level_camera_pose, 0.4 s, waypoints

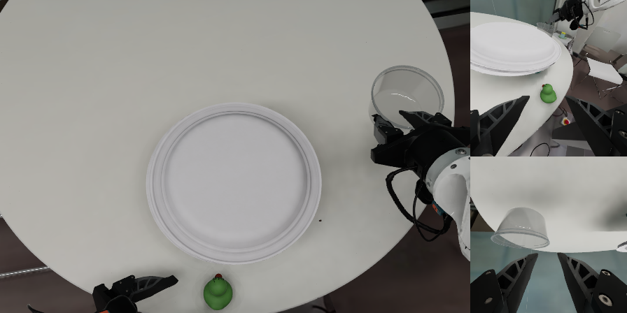R 247 646 328, -18 58 80, -97 0 -23, 31. L -69 674 51, 66 60 45, 66 -19 -72, 60. Camera 750, 0 93 37, 100 0 0
R562662332482558580403500477031 L483668263566560545566481428060

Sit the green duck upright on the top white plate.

R562662332481558580403500477031 L485673261566561544555500417060
